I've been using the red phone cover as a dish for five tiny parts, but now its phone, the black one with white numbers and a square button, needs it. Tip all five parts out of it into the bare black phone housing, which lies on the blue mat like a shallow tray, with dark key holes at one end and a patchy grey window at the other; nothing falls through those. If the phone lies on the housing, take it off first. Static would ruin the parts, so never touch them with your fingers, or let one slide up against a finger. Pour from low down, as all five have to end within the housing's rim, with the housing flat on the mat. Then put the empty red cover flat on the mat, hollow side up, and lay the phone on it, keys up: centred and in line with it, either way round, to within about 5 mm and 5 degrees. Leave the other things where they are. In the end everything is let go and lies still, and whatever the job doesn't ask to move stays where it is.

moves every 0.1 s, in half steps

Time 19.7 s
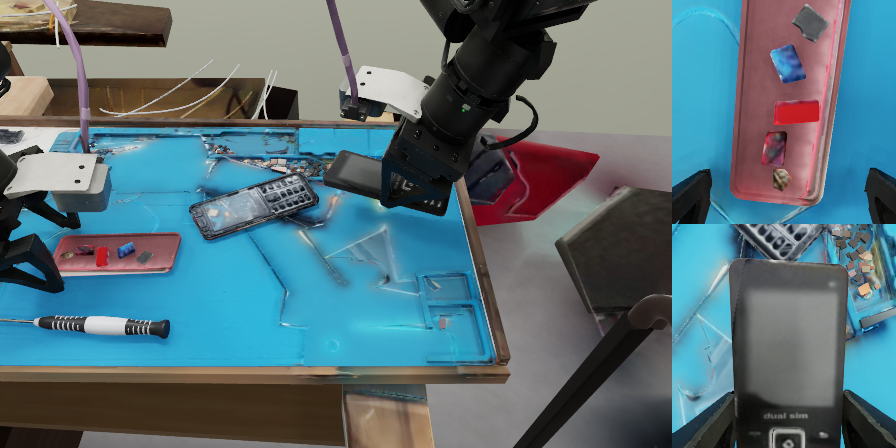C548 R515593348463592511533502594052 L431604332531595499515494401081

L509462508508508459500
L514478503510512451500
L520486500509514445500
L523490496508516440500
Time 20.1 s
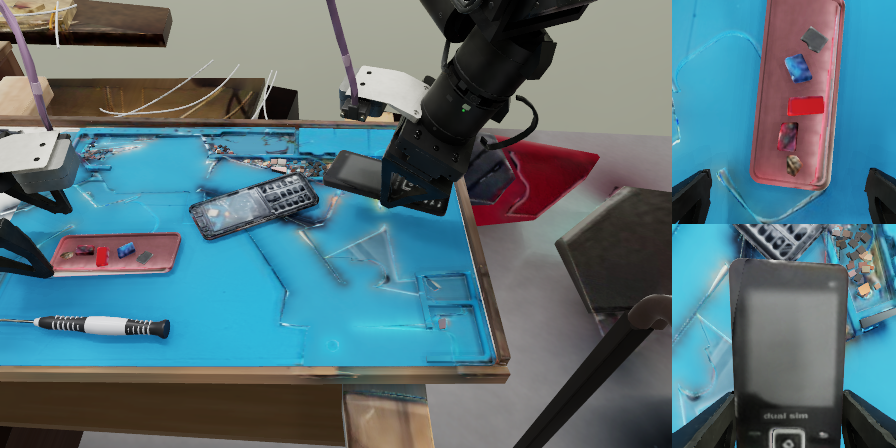C548 R515593348463592511533502594052 L430601334551586502514495401081

L525488495508516438500
L525478495510516439500
L525468499513516437500
L522466504514512452500
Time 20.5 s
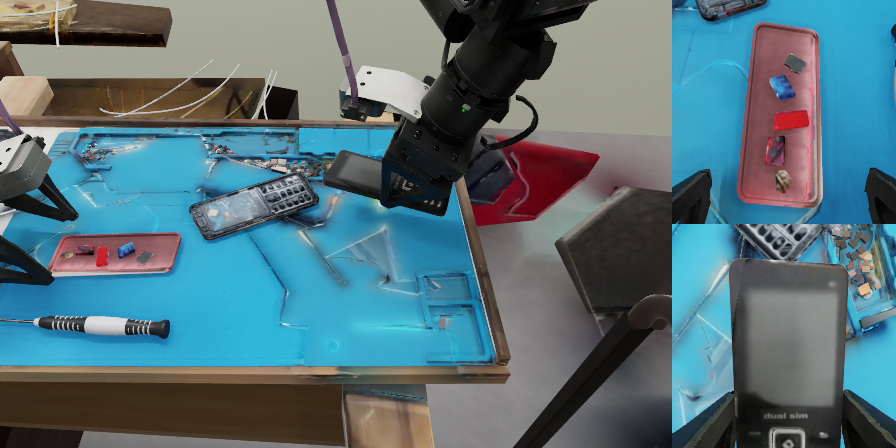C548 R515593348463592511533502594052 L432601333569572500508493401081

L519470506511508467500
L518474502508506481500
L514480503505502487500
L509482504502502488500
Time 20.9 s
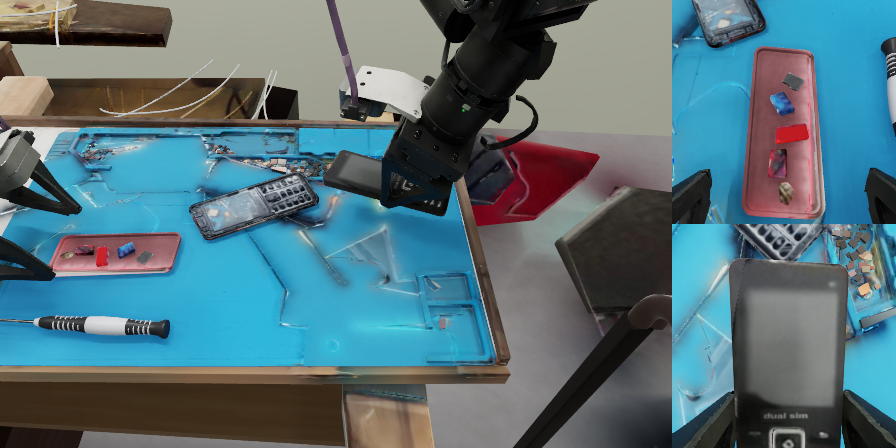C548 R515593348463592511533502594052 L433599333576565501504496400081

L507484504502500490500
L505488503502500492500
L504494499
hold
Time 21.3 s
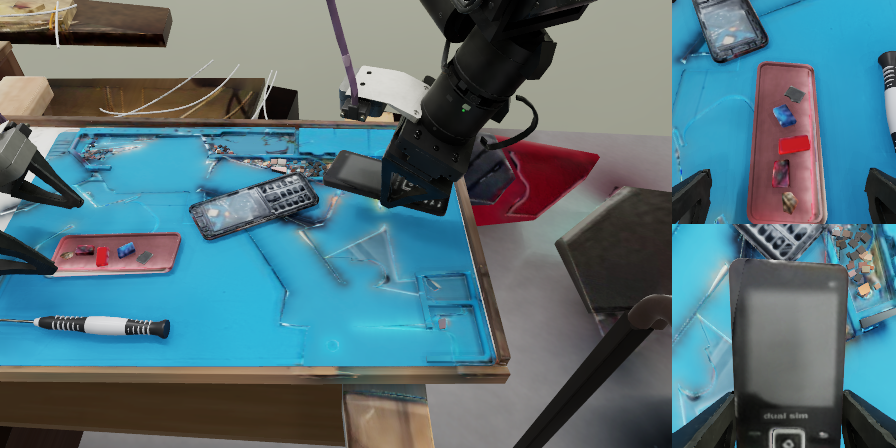C548 R515593348463592511533502594052 L434597333578562501504498400081

hold
hold
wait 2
L499516504
L498526508
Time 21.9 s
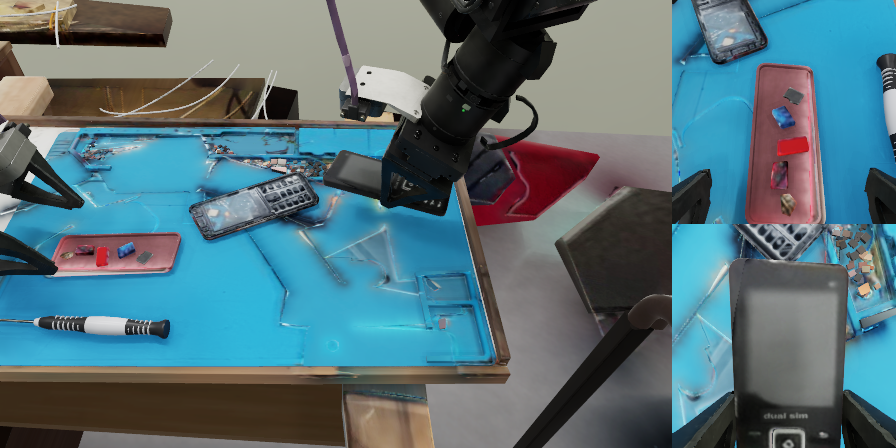C548 R515593348463592511533502594052 L434597333579561501504497400081

L500532512500502502500
L499528514
L499518514505502503500
L498514510505502503500
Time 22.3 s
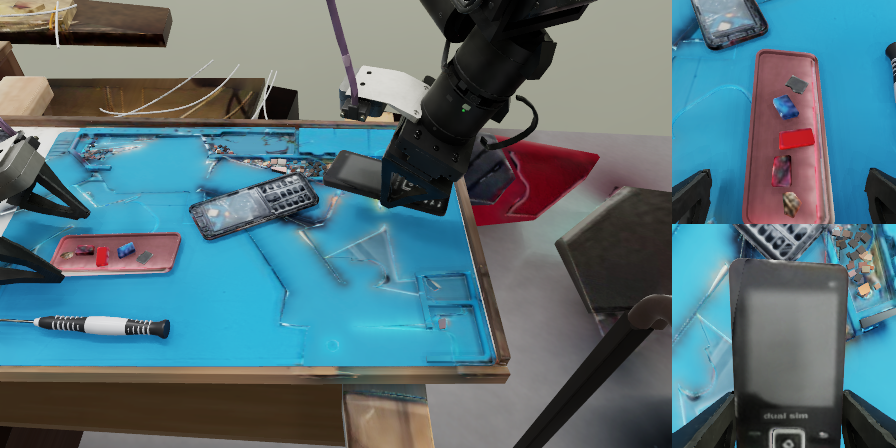C548 R515593348463592511533502594052 L434602334579561500504495400081

L497516504505502503500
L498520500
L497522495
L498520491
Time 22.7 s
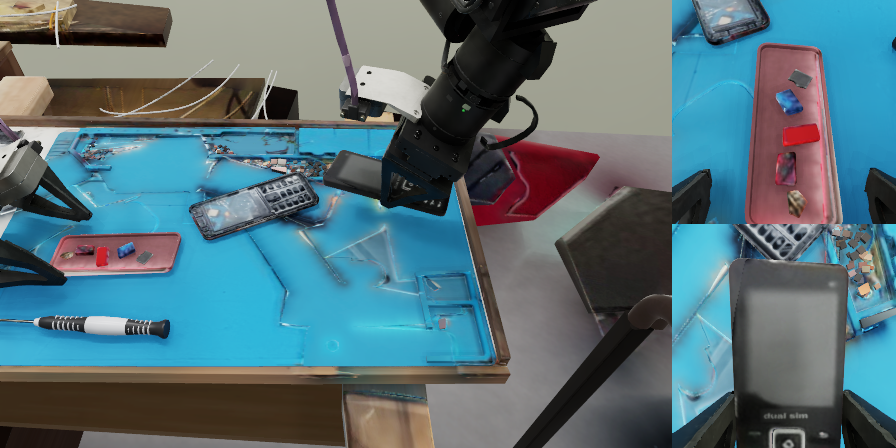C548 R515593348463592511533502594052 L434603334579561500503496400081

L498516491
L499512494
L499510496
L499510496
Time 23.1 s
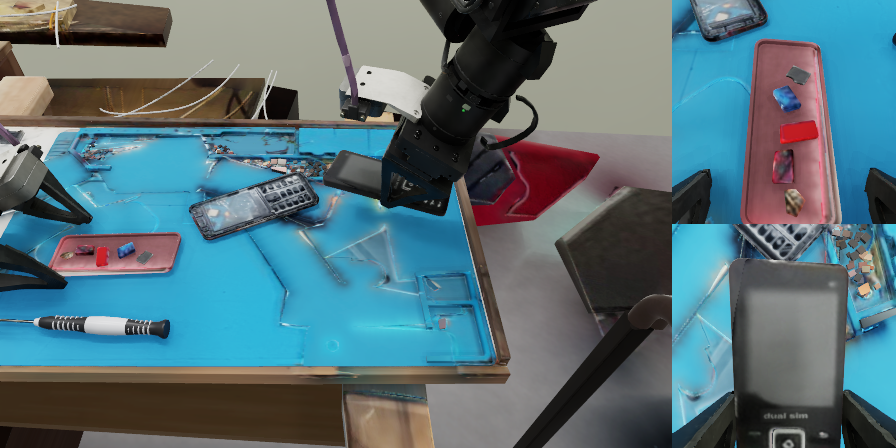C548 R515593348463592511533502594052 L434604334579561500503497400081

L499510494
L499510494
L499508496
L498506498
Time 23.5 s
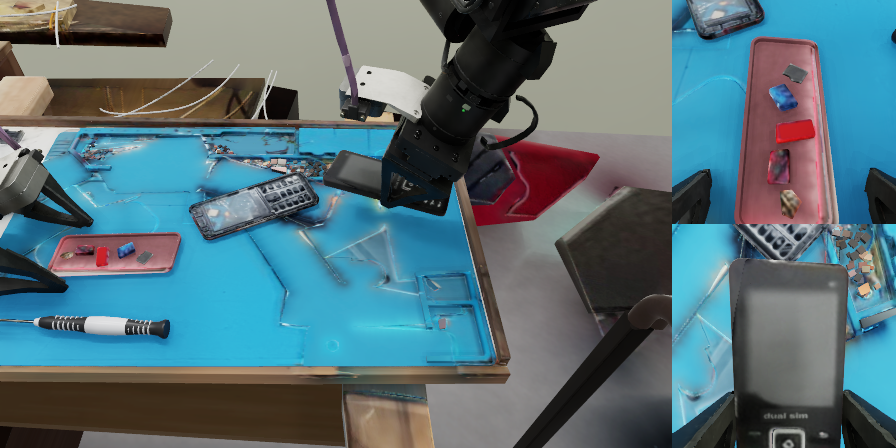C548 R515593348463592511533502594052 L434605333579561500503497400081

L498504500
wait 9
L498504500
L498506500
L498506500
L498506500
L498506500500498502494
L498506500500498502494
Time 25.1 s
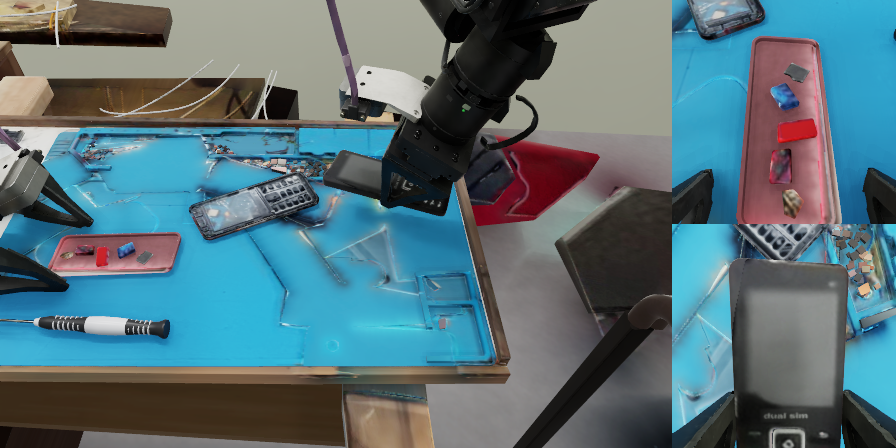C548 R515593348463592511533502594052 L434605334579561501503499400077

L498504498498498502488
L499504494496500501488
L500502492494500501488
L500502492494500501488
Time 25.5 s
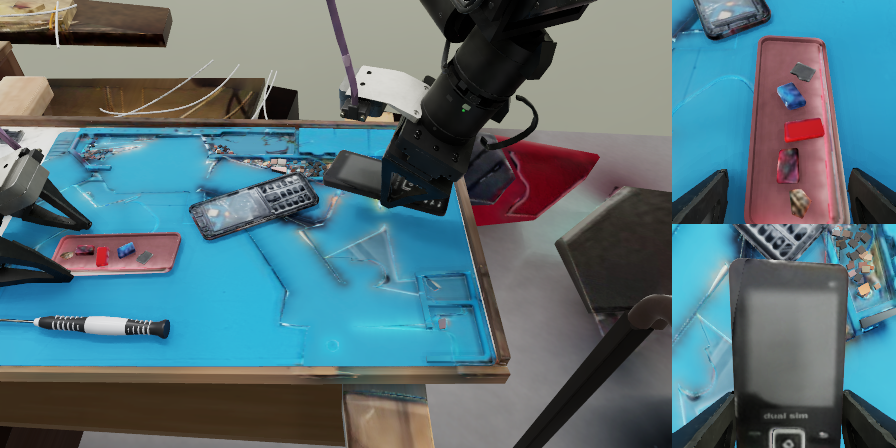C548 R515593348463592511533502594052 L434605335579561503504500400060

L500502492494500501488
L500502490494500501488
L500502490494502501488
L500502490494502501488
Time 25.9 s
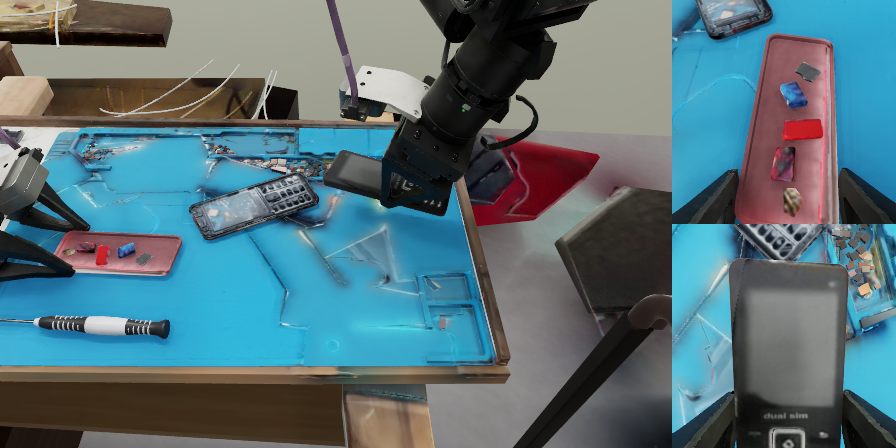C548 R515593348463592511533502594052 L434605335579561503504500400052

L502502490494502501494
L502502490494502501494
L504472493491502502494
L507440495489502502504
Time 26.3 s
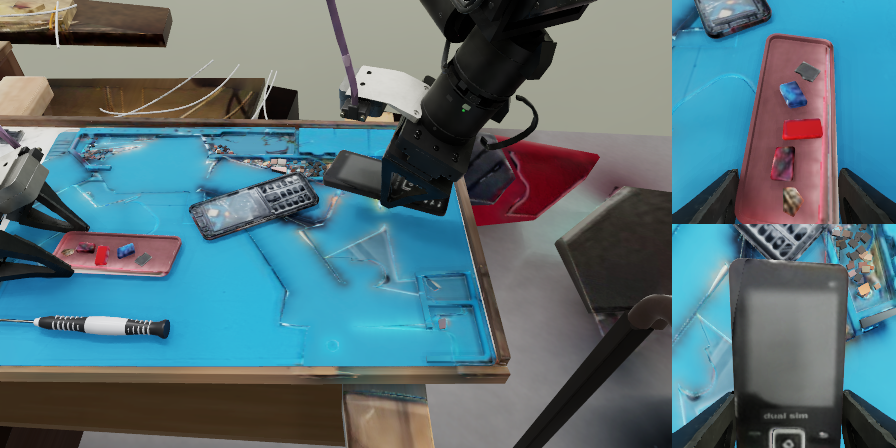C548 R515593348463592511533502594052 L433605334579562501503497400052

L518418514491502502500
L529400536
L547410571511500496500
L556428589516498493500
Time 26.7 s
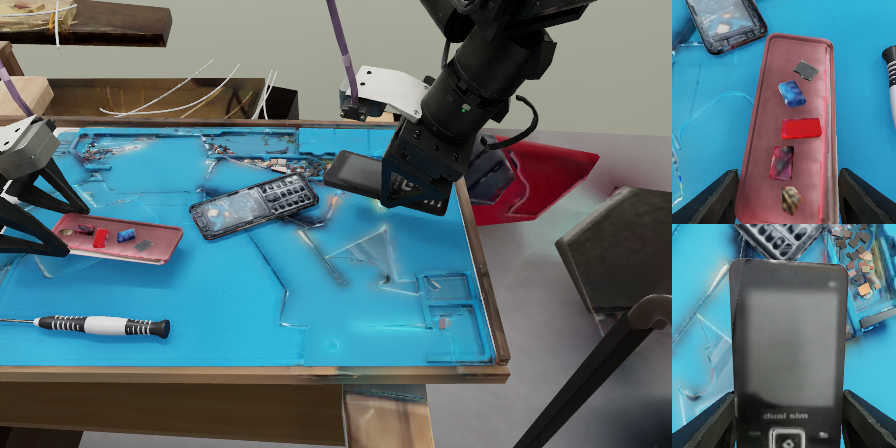C548 R515593348463592511533502594052 L436598337573568493499490400052

L552446578516498491500
L554454586518496489500
L557464595520496490500
L555466594520498490500
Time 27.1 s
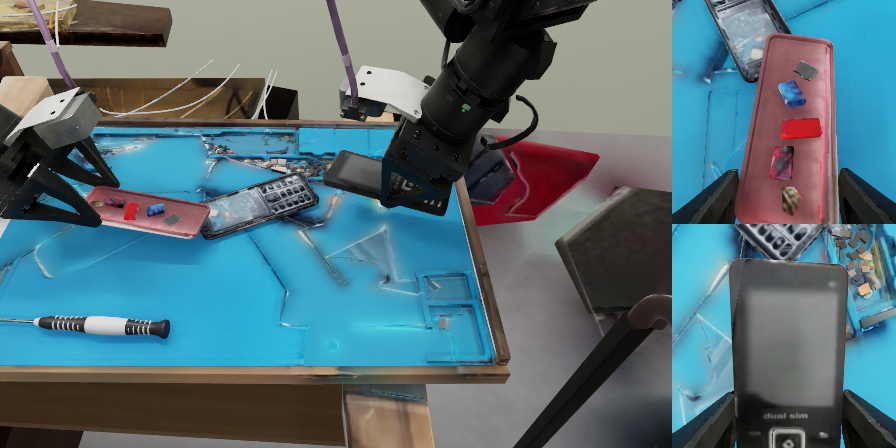C548 R515593348463592511533502594052 L441597343570571492498491400052

L560464600524500491500
L556462597524500491500
L557462593525500489500
L547460573523500486500
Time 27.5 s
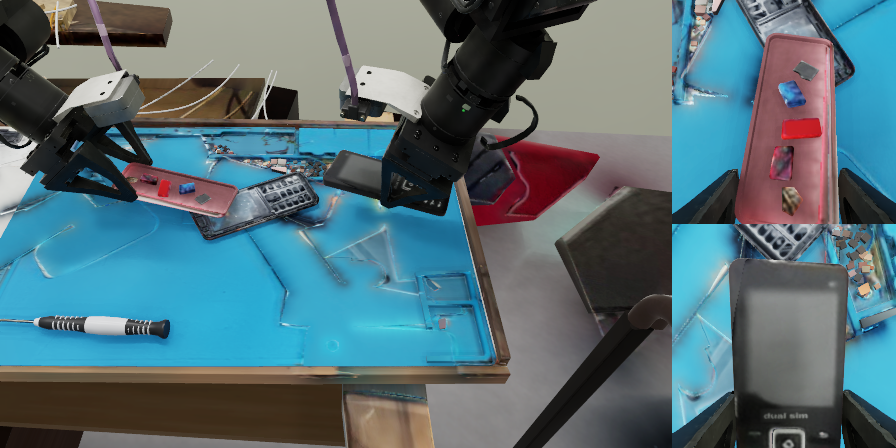C548 R515593348463592511533502594052 L447598354567574493496494400052

L542460565521500486500
L539458561521500486500
L542458564524500484500
L542460557524502484500
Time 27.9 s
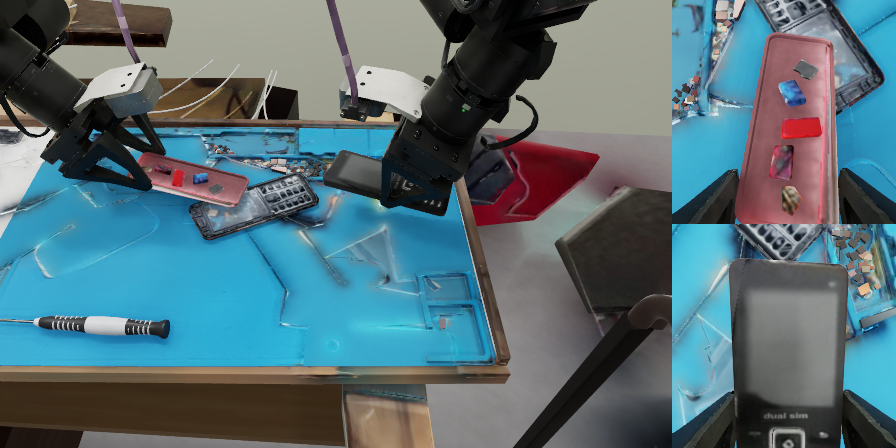C548 R515593348463592511533502594052 L450598359565576495496497400052

L538460554522502484500
L536460554522502484500
L537460552522502484500
L537462550519502485500
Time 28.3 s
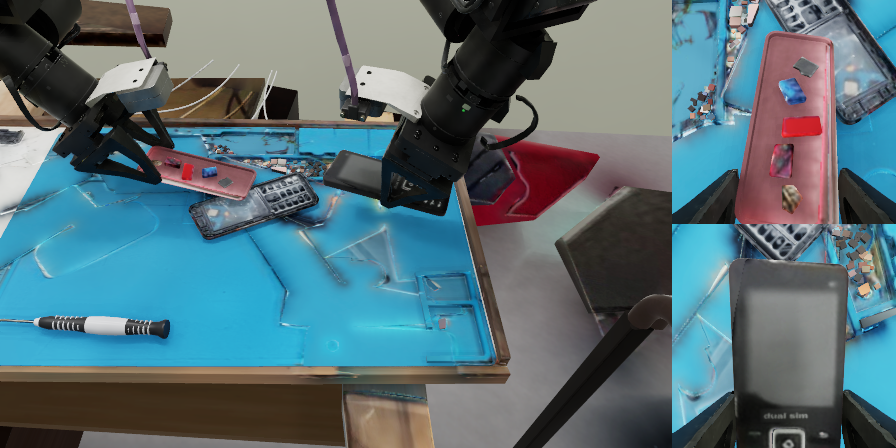C548 R515593348463592511533502594052 L452598362564577496496499400052

L535462548519502485500
L532462543520502484500
L527460538520502484500
L526462536518502483500
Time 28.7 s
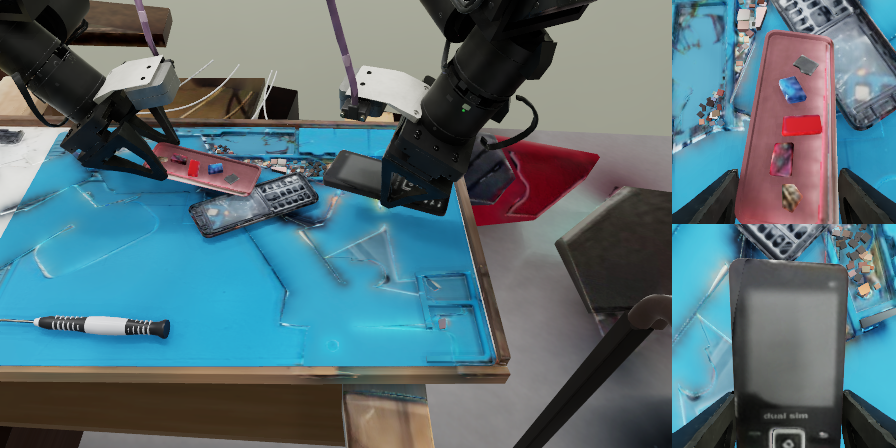C548 R515593348463592511533502594052 L453599363564577496495499400052

L526462534518502483500
L526460536518502483500
L526460534518502483500
L524462531516502483500
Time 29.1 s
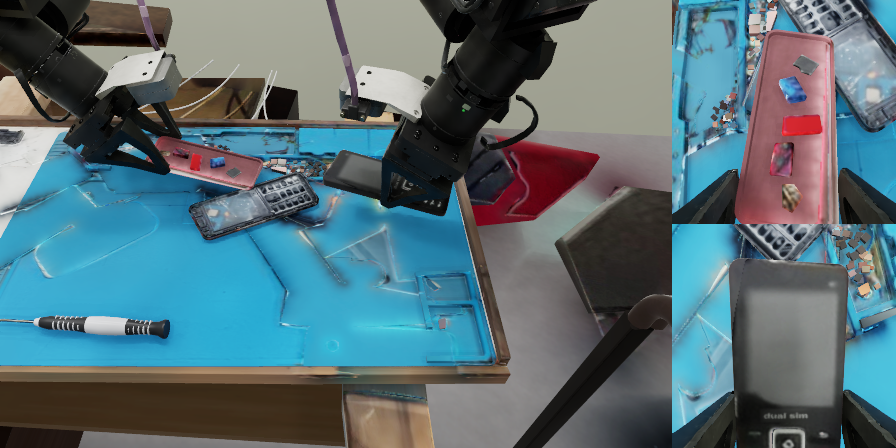C548 R515593348463592511533502594052 L453598366564577499495503400052

L522468521511502484500
L518472510507502485500
L514478501502502488500
L511482498502502492500
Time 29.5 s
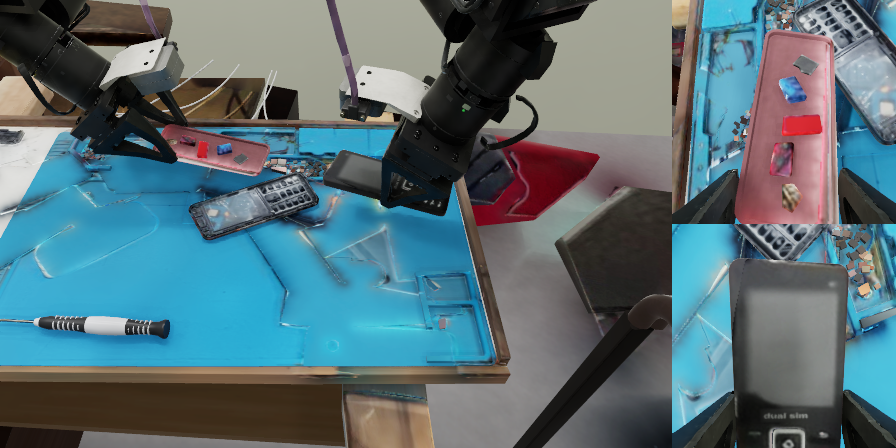C548 R515593348463592511533502594052 L455596368568573502495507400052

L506486499
L502490500
L500492500
L498494500
